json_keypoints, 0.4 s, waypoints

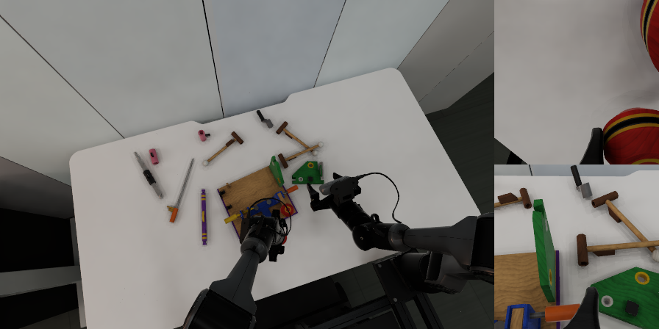R 303 -158 149, 82 2 -58, 3 -100 0, 80. L 200 13 55, -12 -23 -96, 91 -42 -1, 49. Camera 197 119 916, 29 -10 -95, -33 -94 0
{"right": {"points": [205.2, -159.9, 218.2, 302.0, -107.5, 149.1, 304.6, -207.5, 149.2]}, "left": {"points": [215.0, 41.3, 170.7, 231.5, -1.4, 54.4, 168.7, 28.1, 55.4]}}

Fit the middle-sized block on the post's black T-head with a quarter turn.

{"right": {"points": [205.4, -159.5, 218.5, 302.1, -107.3, 149.1, 304.6, -207.5, 149.5]}, "left": {"points": [213.2, 41.5, 157.1, 210.9, 7.5, 41.3, 187.0, 18.8, 41.4]}}
